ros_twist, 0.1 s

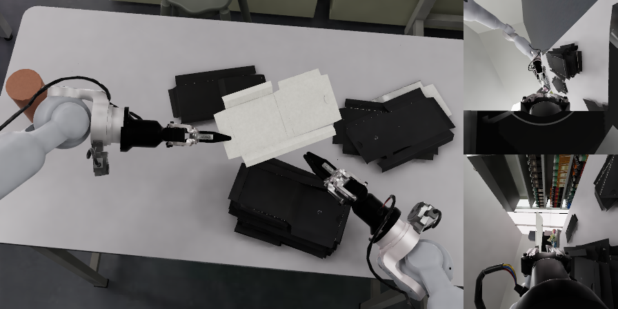R 521 -149 172, 52 83 19, 16 12 -98, 25. L 524 7 206, 15 -97 -18, 33 22 -92, 0. Camera 141 -54 1117, 36 5 -93, 14 -99 0

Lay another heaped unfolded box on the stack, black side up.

right_twist: {linear: {x: -0.049, y: -0.055, z: 0.079}, angular: {x: -0.01, y: -0.03, z: -0.02}}
right_gripper: {position: 0.026}
left_twist: {linear: {x: -0.002, y: -0.001, z: 0.004}, angular: {x: -0.03, y: 0.04, z: 0.02}}
left_gripper: {position: 0.000}
